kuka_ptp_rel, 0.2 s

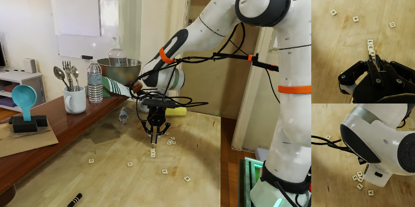R joints -10 17 -7 -128 31 125 32, 471 -59 39, -13 44 -89, 96 29 1, 17. Camera 211 623 513, 33 -86 -38, -92 -38 6

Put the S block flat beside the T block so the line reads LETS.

PTP_REL {A1 0.20, A2 0.06, A3 -0.02, A4 -0.14, A5 -0.05, A6 0.39, A7 0.25}
GRIP(0.0)
